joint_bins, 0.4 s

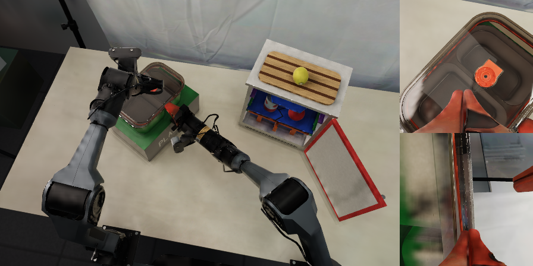R joints 54 132 -89 -18 -41 -76, 412 203 192, 52 85 0, -1 0 100, 0. L joints -6 95 -91 9 58 -17, 430 296 272, 55 10 -83, 18 -98 0, 0. Camera -19 33 970, 42 7 -90, 17 -99 0

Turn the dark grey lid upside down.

126 116 147 127 121 127 0 128 128 128 128 128 128 0
